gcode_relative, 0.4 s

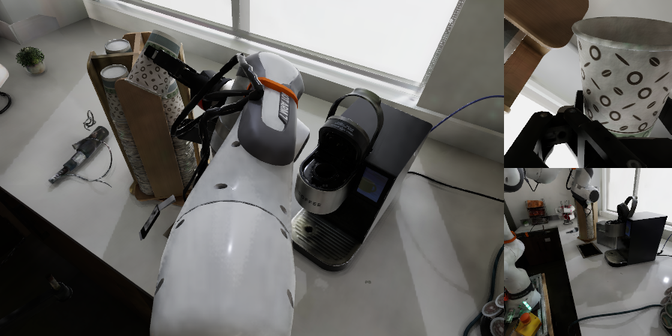R 607 411 525, 19 97 18, -65 -1 76, 71. Camera 139 -6 866, 61 27 -75, 41 -91 0

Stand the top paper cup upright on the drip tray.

G91 G1 X-23.1 Y-59.1 Z-40.3 A8.5 B22.0 C0.9 S71.2
